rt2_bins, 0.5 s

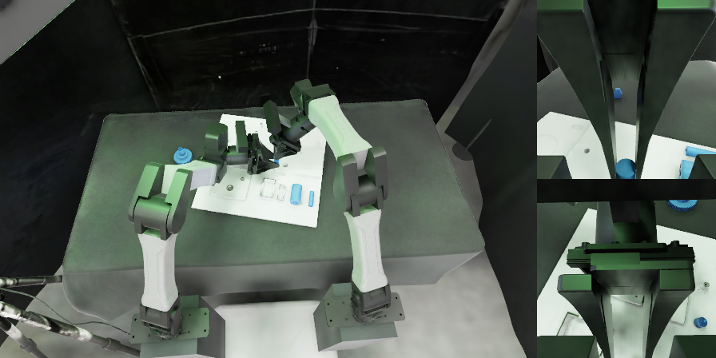R 430 -64 106, -6 70 -71, 100 7 -1, 13. L 428 -54 75, 7 -99 -14, -100 -7 0, 29. Camera -117 -12 889, 51 -2 -86, -7 -100 -2

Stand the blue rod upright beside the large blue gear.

0 129 128 128 128 127 128 235 128 128 128 129 128 128 177
